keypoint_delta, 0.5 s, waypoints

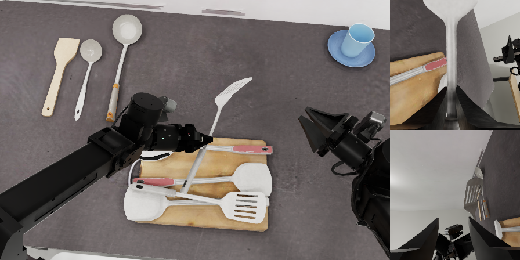R 250 632 334, -71 0 71, -1 100 -2, 37. L 36 704 308, 85 49 19, 53 -78 -33, 12. Camera 854, 2 90 43, 100 -2 0

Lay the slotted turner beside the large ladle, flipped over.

R439515470499496499500505499 L495508521509448521531436507
